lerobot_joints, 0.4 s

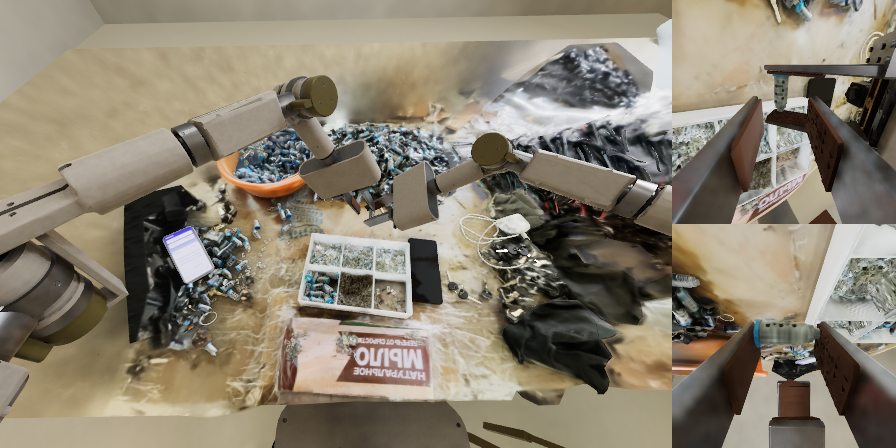R joints -16 84 -47 -63 -48 -60, 633 23 100, 8 70 -71, -99 10 -1, 39. L joints 8 86 -45 -108 67 -32, 630 44 141, -2 -48 -88, -5 -88 48, 30. Camera 256 98 627, 55 2 -83, 3 -100 -1
{"right_j1.pos": -16.5, "right_j2.pos": 84.3, "right_j3.pos": -47.4, "right_j4.pos": -63.0, "right_j5.pos": -47.7, "right_j6.pos": -59.5, "right_grip.pos": 47, "left_j1.pos": 8.2, "left_j2.pos": 85.8, "left_j3.pos": -45.5, "left_j4.pos": -108.3, "left_j5.pos": 67.1, "left_j6.pos": -32.1, "left_grip.pos": 36}

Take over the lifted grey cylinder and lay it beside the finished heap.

{"right_j1.pos": -18.9, "right_j2.pos": 94.4, "right_j3.pos": -36.4, "right_j4.pos": -81.6, "right_j5.pos": -47.5, "right_j6.pos": -40.3, "right_grip.pos": 34, "left_j1.pos": 4.2, "left_j2.pos": 75.4, "left_j3.pos": -58.7, "left_j4.pos": -109.6, "left_j5.pos": 69.1, "left_j6.pos": -36.3, "left_grip.pos": 35}
